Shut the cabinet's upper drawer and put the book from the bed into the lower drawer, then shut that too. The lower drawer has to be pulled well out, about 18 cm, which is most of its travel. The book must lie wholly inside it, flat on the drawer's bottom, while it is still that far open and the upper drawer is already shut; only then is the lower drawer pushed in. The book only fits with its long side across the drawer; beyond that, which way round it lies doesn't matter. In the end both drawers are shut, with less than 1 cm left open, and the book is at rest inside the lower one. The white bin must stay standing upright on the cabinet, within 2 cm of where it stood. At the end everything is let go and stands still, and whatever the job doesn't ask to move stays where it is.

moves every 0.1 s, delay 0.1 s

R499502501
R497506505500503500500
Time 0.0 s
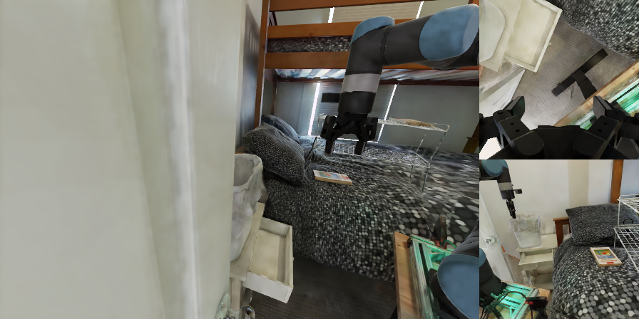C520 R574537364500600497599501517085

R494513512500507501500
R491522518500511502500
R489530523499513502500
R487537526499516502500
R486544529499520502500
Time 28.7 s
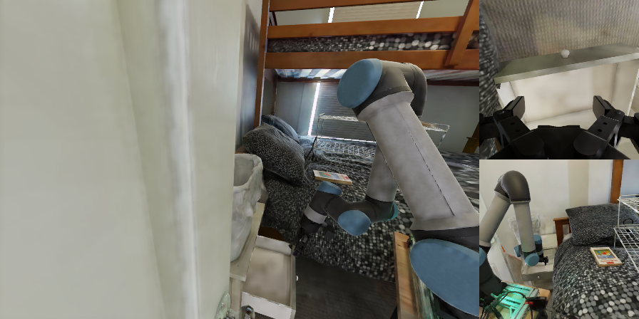C520 R566643393470595500455486412085

R554434539503528493500
R558433531503529493500
R558437522503528494500
R554443513503526494500
R547452506503523495500
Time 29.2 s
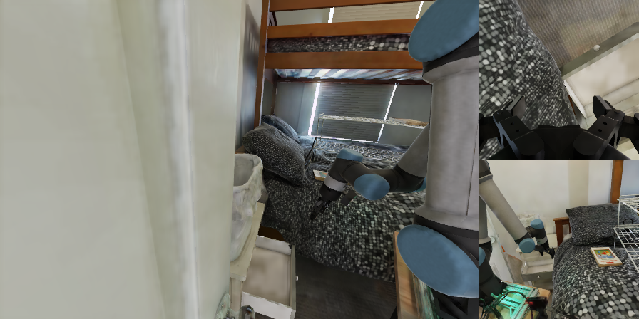C520 R591614406483598514421495438085

R537464501502518496500
R523478500501511498500
R511491500500505499500
R503498500
hold
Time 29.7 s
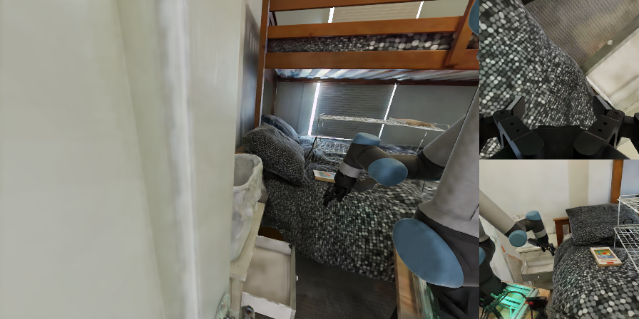C520 R601604406490598518412499452085

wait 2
R503499507500502500500
R508495526501506500500
R516490554503512500500
R525486581505517500500
R535484600507522500500
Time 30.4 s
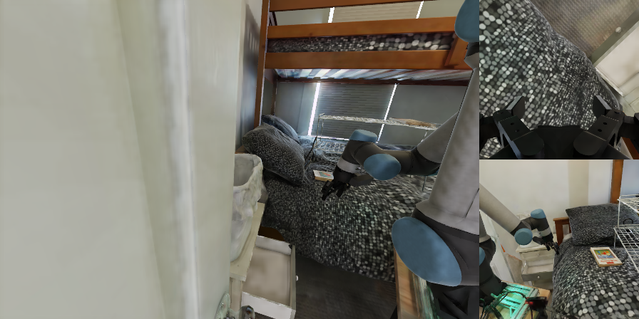C520 R606601422492597522407501463085

R544484612508525500500
R553486616508527501500
R558488615509527501500
R561491608509527502500
R559494595509525502500
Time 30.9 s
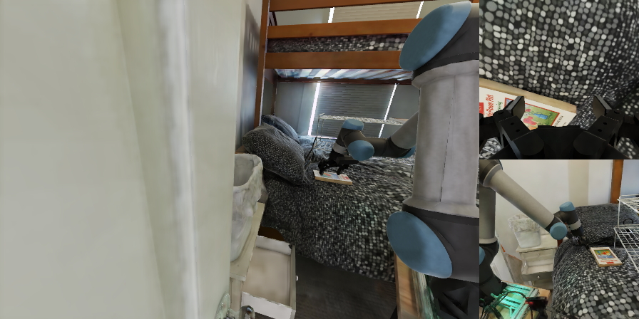C520 R629594472503593536400502504085

R554497579507521502500
R543500559506516502500
R528501536504510501500
R513502516502505501500
R504502504
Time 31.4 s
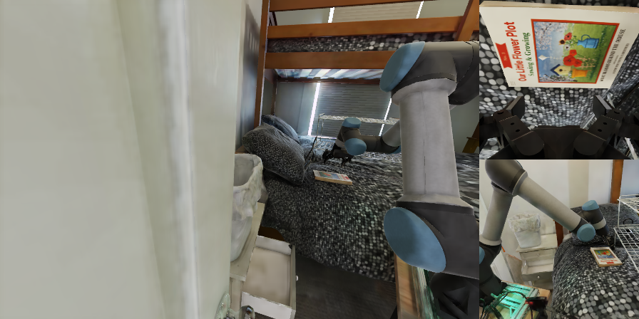C520 R646593496510590543404498527085

R501502501
R501502500
R500502500
R500502501
hold
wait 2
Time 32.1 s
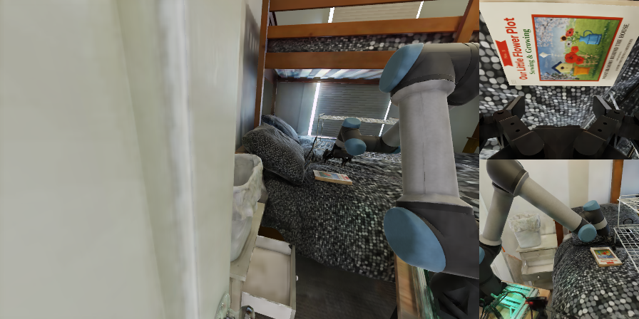C520 R646593496510590543404498527085

hold
R500504504
R501508508501500499500
R502511512502501499500
R501511513502501499500
R501511513502502499500
R500510512
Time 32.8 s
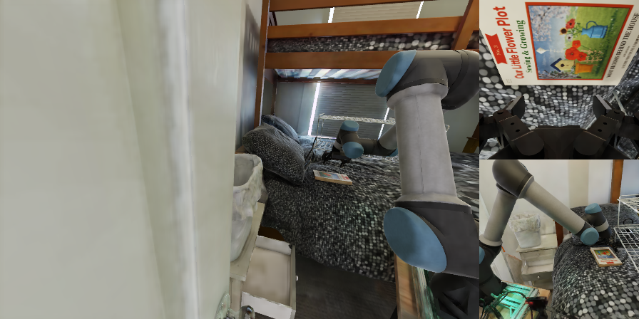C520 R647598501512589544404499528085

R501510511502501498500
R501510512502501499500
R501511512503501499500
R500508510
R500509508
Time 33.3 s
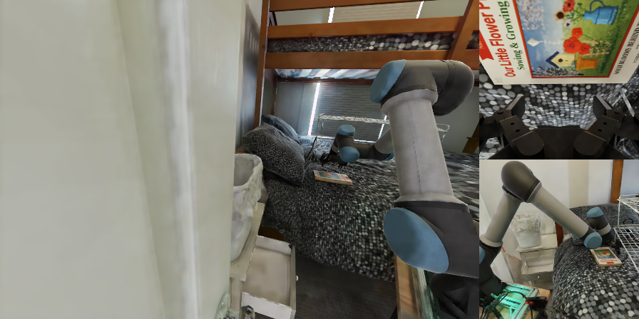C520 R648603506514587547405499530085

R500511508501501499500
R500511507
R500511506
R501511505
R501512505
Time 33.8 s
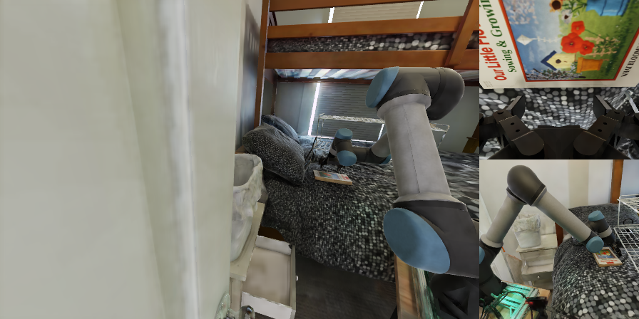C520 R649608508515587547405499531085

R501510504
R500508503
R500507502
R500504502
R500502501
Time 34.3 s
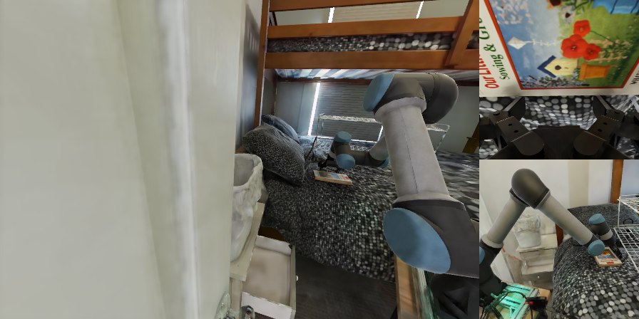C520 R649611509515587548405499531085

R499501499
R498501497
R497500493
R496499490
R495498486498500500500
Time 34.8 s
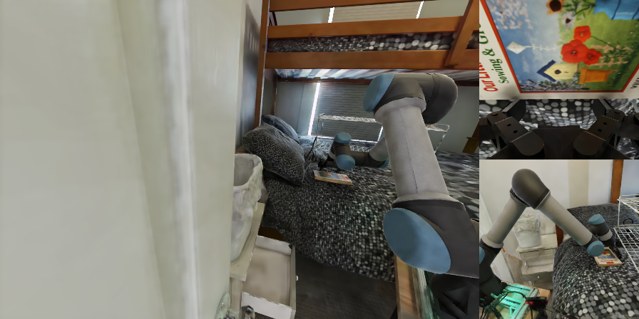C520 R648612508515587548405499531084

R494498485496501501500
R494498485495501501500
R494497485495501501500
R493497484496501501500
R493497484496501501500
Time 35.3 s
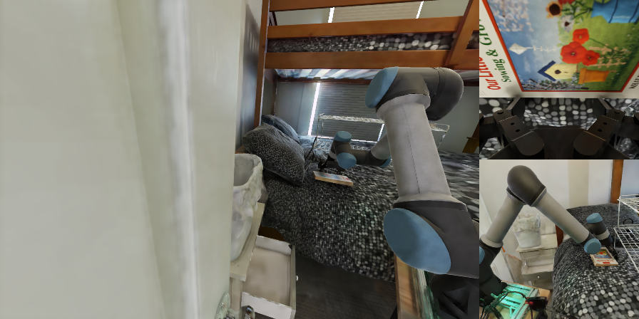C520 R646611502514590542405500532085

R493498484496501502500
R493498484495501502500
R493498485495501502500
R492498485496501501500
R492497484496501501500
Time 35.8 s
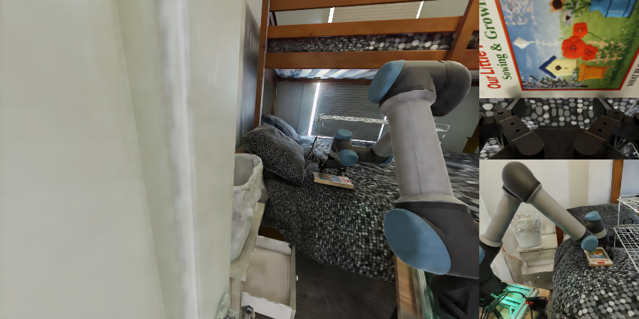C520 R644611496512593536406499534085

R492498484496501501500
R493497484495501501500
R492497484496501501500
R493497485496501501500
R494497487
